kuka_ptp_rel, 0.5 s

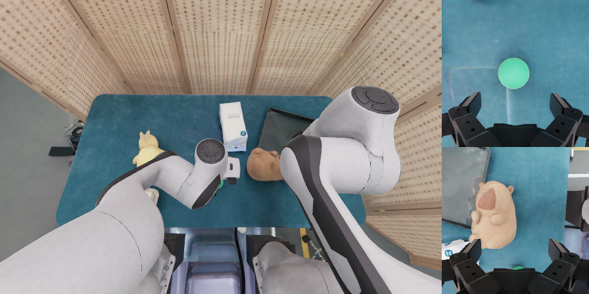R joints -1 -40 0 -154 0 112 45, 326 -254 300, -3 0 -100, -100 2 3, 85. L joints -11 -11 -28 -157 -9 148 13, 307 9 130, 0 0 -100, -100 -1 0, 85. Camera 156 -14 857, 37 -1 -93, 2 -100 1

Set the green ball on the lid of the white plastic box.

L: PTP_REL {A1 0.63, A2 2.98, A3 -0.86, A4 -0.06, A5 1.99, A6 2.83, A7 -1.93}
